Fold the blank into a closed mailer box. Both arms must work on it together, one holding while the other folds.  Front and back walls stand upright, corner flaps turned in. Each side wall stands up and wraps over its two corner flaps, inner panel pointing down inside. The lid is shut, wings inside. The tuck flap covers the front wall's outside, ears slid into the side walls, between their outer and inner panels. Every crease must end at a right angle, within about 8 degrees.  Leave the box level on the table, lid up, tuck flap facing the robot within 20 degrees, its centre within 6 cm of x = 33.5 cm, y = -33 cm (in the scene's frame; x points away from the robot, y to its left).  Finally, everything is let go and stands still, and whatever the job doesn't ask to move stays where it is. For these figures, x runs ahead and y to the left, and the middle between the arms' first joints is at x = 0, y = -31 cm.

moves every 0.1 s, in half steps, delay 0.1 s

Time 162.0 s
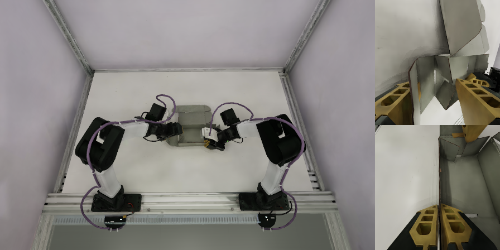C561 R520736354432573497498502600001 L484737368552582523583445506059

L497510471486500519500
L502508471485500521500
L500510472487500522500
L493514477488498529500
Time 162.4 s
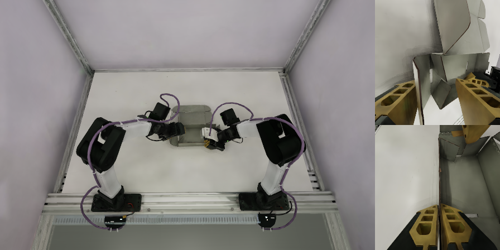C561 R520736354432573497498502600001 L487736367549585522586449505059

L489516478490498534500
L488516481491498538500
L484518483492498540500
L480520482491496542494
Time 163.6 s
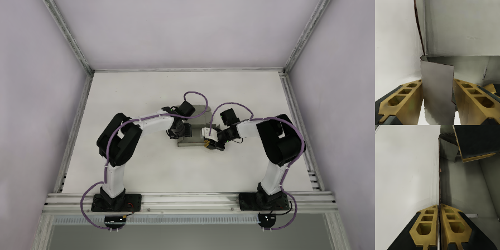C561 R520737354432574497498502600001 L490738367509597521599489504047

L462508481494498524494
L460504481493498516491
L460504481493498514493
L458502482494498513491
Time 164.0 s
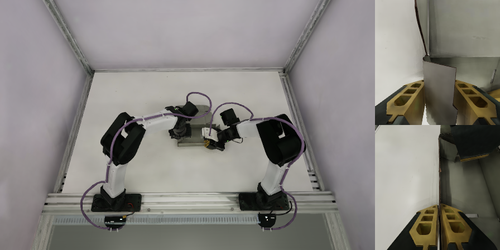C561 R520737354432574497498502600001 L488738367502598522600497505037

L460500481494500511494
L461496483495500509491
L463492482495500509493
L465494482495500509490
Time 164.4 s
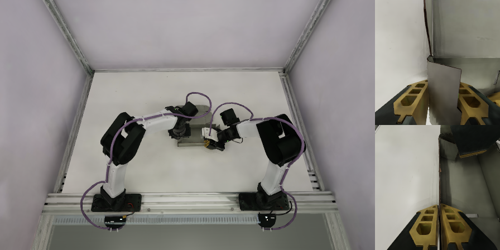C561 R520737354432574497498502600001 L487738368500598522600499505027

L466494479494500507493
L468496478494502507490
L467496477492502507494
L473500476492502507500
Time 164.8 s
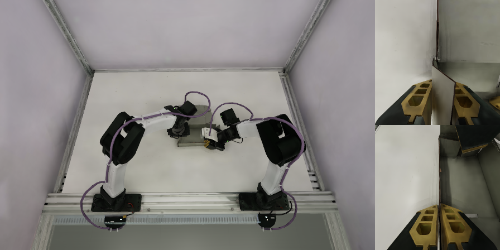C561 R520737354432574497498502600001 L485738369499597523600500507015

L481504475491504506500
L487508477491504506500
L485508478491502506500
L484508476491502506500
L484508476491504506500
L484508476491504506500
L484508476491502506500
L484508476491502506500
L484508476491502506500
L484508476491502506500
L484508476491504506500
L485508478491502506500
L487508479491502506500
L487506479491502506500
L487506479491502506500
L487506479491502506500
L487506479491502506500
L487506479491502506500
L487506479491502506500
L487506479493502505500
L486506482493502505500
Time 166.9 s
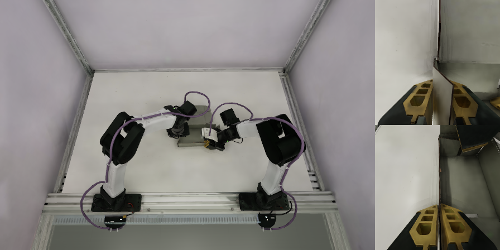C561 R520737354432574496498503600001 L485738368498597523600500507014

L487506484493502505500
L487506484493502505500
L488506485495502504500
L488506485495502504500
L488506485495502504500
L488506485495502504500
L488506485495502504500
L488506485495502504500
R501500504 L491504488495502504500
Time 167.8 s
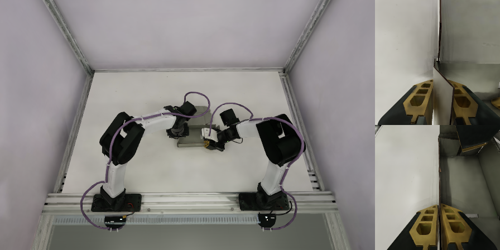C561 R520737353432573496497503600001 L484738368498597522600501507014

R500500504 L492504490495502504500
R500500504 L493504492495502504500
R500500504 L494504491495502504500
R500500504 L494504491
R500500504 L493504492
R500500504 L493504492
R500500504 L493504492
R500500504 L494504491
R500500504 L494504491
R500500504 L494504491
R500500504 L494504491
R500500504 L494504491
R500500504 L494504491
R500500504 L494504491
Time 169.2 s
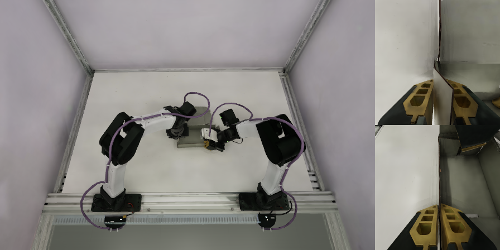C561 R520736354432573496497503600001 L484739367497598521600502506014

L502500506
R506504493 L513496523508498493500
R506504493 L515496526510498492500
R505504491 L516494528512498491500
